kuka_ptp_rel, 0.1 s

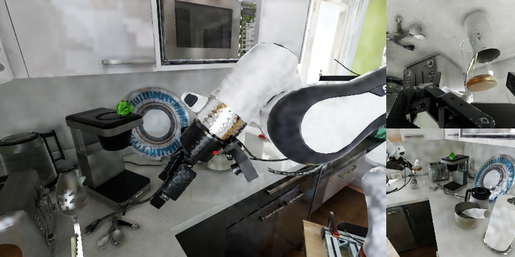R joints 16 -23 11 -138 19 156 -12, 511 276 287, 55 36 -76, -45 89 9, 87. Camera 305 525 540, 42 -84 -35, -90 -44 -2

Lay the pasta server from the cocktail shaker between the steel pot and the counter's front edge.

PTP_REL {A1 2.72, A2 1.58, A3 -2.07, A4 -0.06, A5 3.04, A6 3.50, A7 -5.23}
